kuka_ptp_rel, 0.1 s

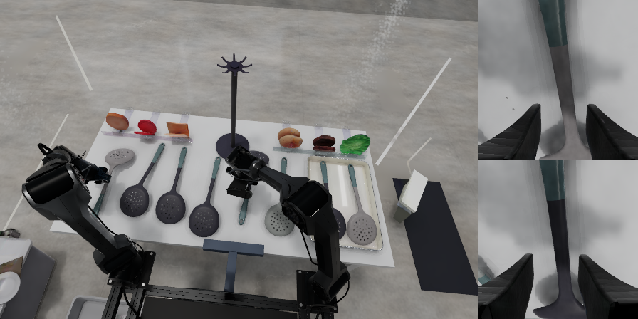R joints 48 119 -87 -19 64 -113, 323 -50 66, 20 -19 -96, 22 96 -15, 35. L joints 43 101 -57 -20 46 -112, 267 487 62, 23 -9 -97, 20 98 -4, 35. Camera -133 -40 913, 54 4 -84, 11 -99 3

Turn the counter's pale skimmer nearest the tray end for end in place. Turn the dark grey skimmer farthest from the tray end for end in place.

R: PTP_REL {A1 -1.99, A2 -1.53, A3 0.87, A4 0.73, A5 0.12, A6 7.84}
R: GRIP(35.9)
L: PTP_REL {A1 -2.49, A2 0.40, A3 -0.87, A4 1.25, A5 1.10, A6 7.00}
L: GRIP(35.6)
